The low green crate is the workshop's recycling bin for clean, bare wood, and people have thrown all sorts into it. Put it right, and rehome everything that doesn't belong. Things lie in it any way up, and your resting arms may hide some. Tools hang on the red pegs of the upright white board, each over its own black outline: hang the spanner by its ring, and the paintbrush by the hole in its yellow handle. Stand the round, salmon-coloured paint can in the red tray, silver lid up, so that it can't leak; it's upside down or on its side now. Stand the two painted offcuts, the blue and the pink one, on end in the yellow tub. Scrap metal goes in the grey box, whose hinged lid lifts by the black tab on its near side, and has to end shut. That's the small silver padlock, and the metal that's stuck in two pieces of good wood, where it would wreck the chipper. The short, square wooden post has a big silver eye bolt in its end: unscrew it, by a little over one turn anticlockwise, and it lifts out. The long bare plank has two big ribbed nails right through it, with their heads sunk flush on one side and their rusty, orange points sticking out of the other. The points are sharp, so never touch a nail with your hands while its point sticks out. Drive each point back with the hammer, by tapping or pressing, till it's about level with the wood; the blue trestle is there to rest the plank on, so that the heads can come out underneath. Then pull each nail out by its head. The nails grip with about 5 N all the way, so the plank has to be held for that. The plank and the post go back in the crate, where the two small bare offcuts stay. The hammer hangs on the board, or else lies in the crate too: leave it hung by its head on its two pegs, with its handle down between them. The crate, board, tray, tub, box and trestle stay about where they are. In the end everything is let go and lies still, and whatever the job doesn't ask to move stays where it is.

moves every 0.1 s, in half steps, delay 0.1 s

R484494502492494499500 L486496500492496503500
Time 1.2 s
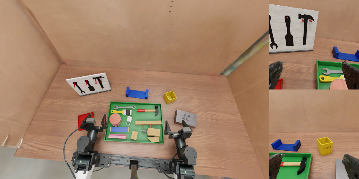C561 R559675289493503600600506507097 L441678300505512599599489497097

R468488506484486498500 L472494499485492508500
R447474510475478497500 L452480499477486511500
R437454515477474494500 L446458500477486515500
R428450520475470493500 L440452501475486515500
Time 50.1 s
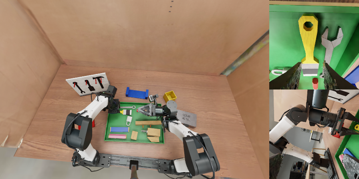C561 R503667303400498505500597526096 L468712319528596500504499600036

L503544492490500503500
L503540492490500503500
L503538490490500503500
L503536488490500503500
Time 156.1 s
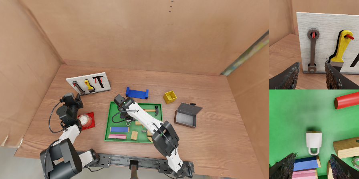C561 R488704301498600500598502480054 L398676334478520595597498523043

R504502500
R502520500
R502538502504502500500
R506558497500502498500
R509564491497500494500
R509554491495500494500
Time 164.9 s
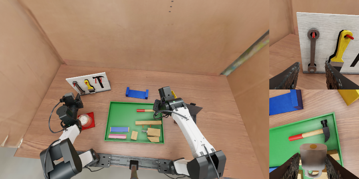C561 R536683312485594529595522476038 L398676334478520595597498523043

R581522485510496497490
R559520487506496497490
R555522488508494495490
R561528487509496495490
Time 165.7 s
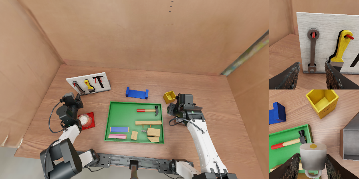C561 R559683310491589545595522477039 L398676334478520595597498523043

R579538483511498489490
R553534484505496491490
R551536484503496492490
R559538487507496489490
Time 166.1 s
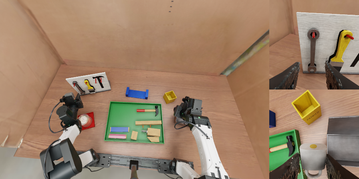C561 R570685309497585552596518477039 L398676334478520595597498523043

R577542485508498485490
R551538486503496490490
R549540485503496488490
R557542484505496487490
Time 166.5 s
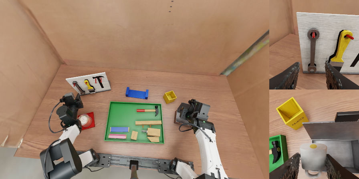C561 R582687308504582558596512476039 L398676334478520595597498523043

R570546480504500485490
R564562477500498486490
R554576478498496486490
R528572479493496495490
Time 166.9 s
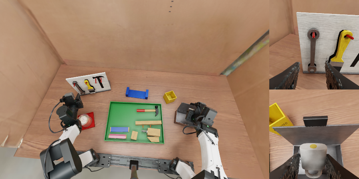C561 R595690307515576564596504473039 L398676334478520595597498523043

R508586483490494501490
R497590488490494503490
R494584487489496505490
R490582483489498507490
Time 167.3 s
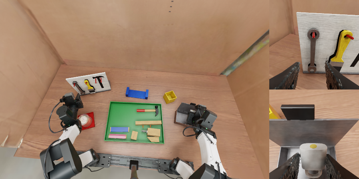C561 R598697306517574565597500474039 L398676334478520595597498523043

R495574489493498507490
R492574487491498507490
R490574483489498507490
R490560483489498507490
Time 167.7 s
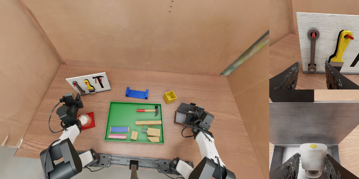C561 R599703306517574565597500474039 L398676334478520595597498523043

R490556483489498507490
R490556485491498507490
R488560483491498507490
R488562481489498509490
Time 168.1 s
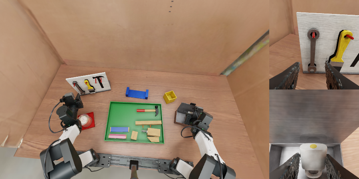C561 R599705306517575564597500475039 L398676334478520595597498523043

R488556481489498509490
R488548483489498507490
R488544485489500507490
R488542485489500507490
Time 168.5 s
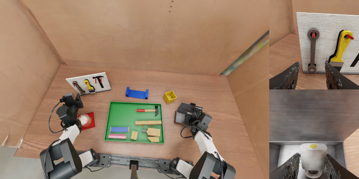C561 R598708306516576563597500475039 L398676334478520595597498523043

R488542485491500507490
R490540485491500507490
R490540485491500507490
R490540485491500507490
R490540485491500507490
R490540485491500507490
R488540485491500507490
R491534487492500505490
R493520493
R496512496
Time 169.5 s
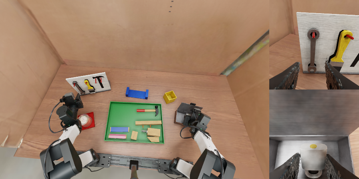C561 R597711304515578561597501475039 L398676334478520595597498523043

R498512496
R498512496
R498512496
R498512496
R498512496
R498512496
R497510494
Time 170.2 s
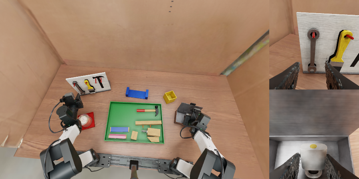C561 R597712304515578561597501475039 L398676334478520595597498523043

R500506496
hold
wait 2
R500502500500500500514
R500502500500500500512
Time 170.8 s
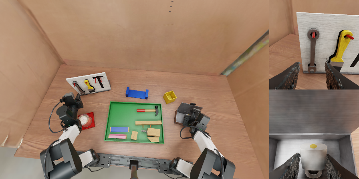C561 R597713304515579560597502475039 L398676334478520595597498523043

R500502500500500500510
R498504496
R498504496
R498504496
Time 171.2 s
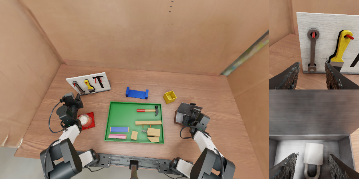C561 R597712304515578561597501475050 L398676334478520595597498523043

R497482494
R497458490
R497428490
R504394504509500495500
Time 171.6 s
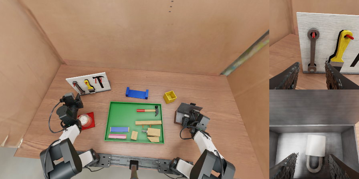C561 R595713300512582556597503474050 L398676334478520595597498523043

R497392510512500497500
R487404509510502503500
R469432508506512513500
R455452507502518522500
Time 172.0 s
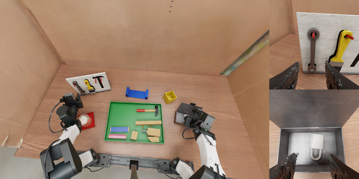C561 R593701299511583555596505473050 L398676334478520595597498523043

R442468506499526528500
R442474504497532530500
R442474502495538531500
R444474502495542531500
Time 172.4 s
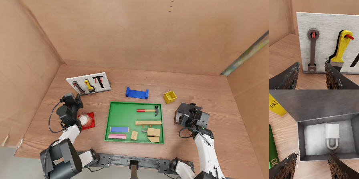C561 R582700297502587549591518464050 L398676334478520595597498523043

R446476500491544529500
R447478498489546527500
R450478500487548524500
R450480500484550522500
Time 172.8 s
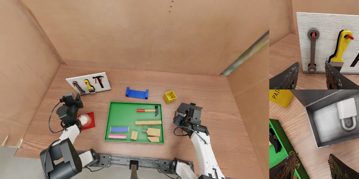C561 R571700295495592540579528446050 L398676334478520595597498523043

R452480501484550518495
R454482501482552516495
R454482503481552514500
R452482505479554512500
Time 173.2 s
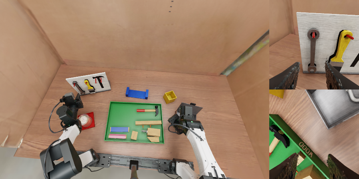C561 R561699293492595529563528427046 L398676334478520595597498523043

R451482510479554508500
R451482511480554504500
R449482514482556500500
R449482514481556496500
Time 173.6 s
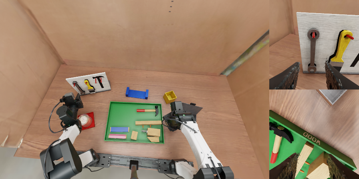C561 R551699292491598516543519412046 L398676334478520595597498523043

R447486516481556494500
R447490516483556490500
R467490514491542491500
R475500515497536490500
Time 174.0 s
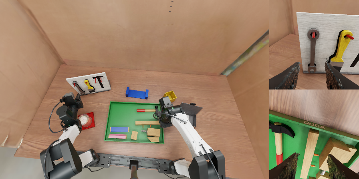C561 R541698294495600505522506403046 L398676334478520595597498523043

R482504516499530490500
R477510515499524490500
R487504511501516492500
R495502511503512494500
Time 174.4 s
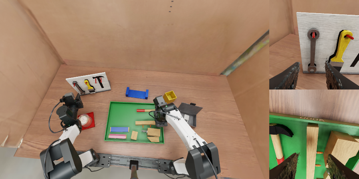C561 R537701294498600501509502400046 L398676334478520595597498523043

R501504510503506494500
R501510506501504494500
R502514502499502492500
R504516498499502492500
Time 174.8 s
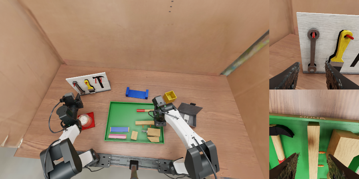C561 R537702295498600502505502400046 L398676334478520595597498523043

R505516493497500492500
R507510493499500494500
R508504497
R506502499
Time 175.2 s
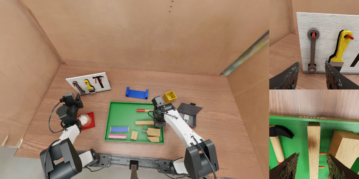C561 R536703295498600502504502400046 L398676334478520595597498523043

R506500499
R506500499
R506500499
R506500499
R506500499
R506500499
R504500498
hold
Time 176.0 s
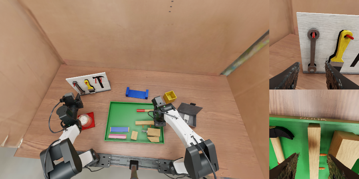C561 R537703296499600503504503400046 L398676334478520595597498523043

hold
hold
hold
R498514502500502500500
R498528504
